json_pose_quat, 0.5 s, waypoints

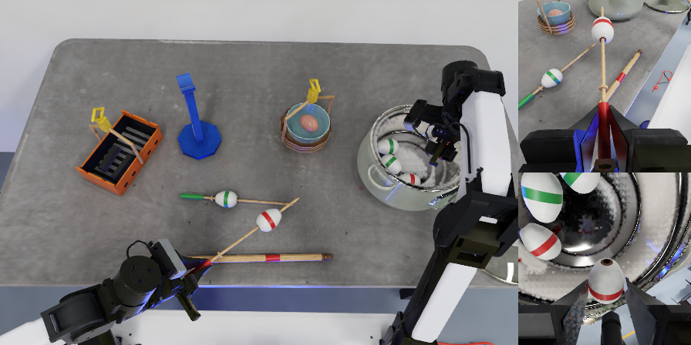R 418 -441 147, 3 -32 -95, 79 -57 22, 41. L 151 96 132, 47 -64 -61, -80 -60 0, 13. Camera -6 -1 852, 45 -1 -89, 1 -100 2
{"right": {"position": [0.418, -0.441, 0.147], "rotation": [0.152, 0.884, 0.438, -0.060], "gripper": 0.041}, "left": {"position": [0.151, 0.096, 0.132], "rotation": [0.199, 0.802, -0.403, 0.394], "gripper": 0.013}}

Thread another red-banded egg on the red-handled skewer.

{"right": {"position": [0.378, -0.392, 0.191], "rotation": [0.116, 0.949, 0.292, -0.014], "gripper": 0.000}, "left": {"position": [0.151, 0.096, 0.131], "gripper": 0.000}}
